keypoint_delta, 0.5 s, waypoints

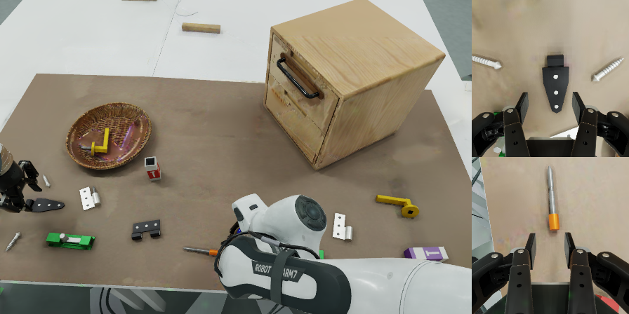R -31 806 267, -47 87 10, 23 2 97, 34. L -579 804 415, 3 100 -2, 6 2 100, 60. Camera 862, 0 82 57, 100 0 0

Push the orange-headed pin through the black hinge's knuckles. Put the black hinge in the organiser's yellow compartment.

R494506502498497503497496504 L490505508489498509495501500
